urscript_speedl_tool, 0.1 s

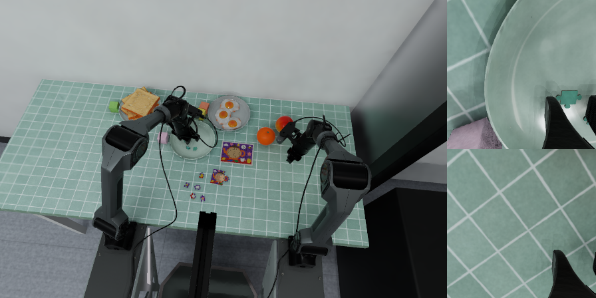R 285 941 472, -11 99 10, 66 0 75, 29. L -138 956 545, -1 100 -1, 86 0 -52, 27. Camera 979, 2 89 46, 100 -2 0

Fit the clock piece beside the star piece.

speedl(in_tool([0.000, 0.000, 0.000, 0.00, 0.00, 0.00]), a=5) # right
rq_move(178) # right
speedl(in_tool([0.005, -0.001, -0.076, 0.00, 0.00, 0.00]), a=5) # left
rq_move(183) # left
